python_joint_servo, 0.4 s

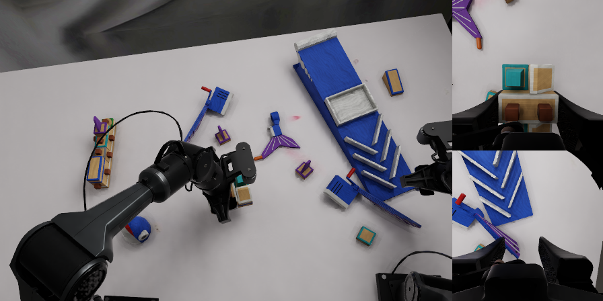R joints -18 67 -42 1 59 -17, 203 -355 140, 16 -3 -99, -1 -100 3, 48. L joints -33 102 -62 -15 48 52, 245 50 86, 1 -25 -97, -99 -13 2, 63. Camera -4 -1 843, 42 6 -91, -8 -99 -10
right.servo_j([-0.312, 1.169, -0.740, 0.012, 1.033, -0.301])
right.gripper.move(0.048)
left.servo_j([-0.573, 1.784, -1.076, -0.263, 0.833, 0.909])
left.gripper.move(0.063)

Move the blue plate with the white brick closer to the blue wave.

left.servo_j([-0.694, 1.901, -1.196, -0.275, 0.817, 0.951])
left.gripper.move(0.022)
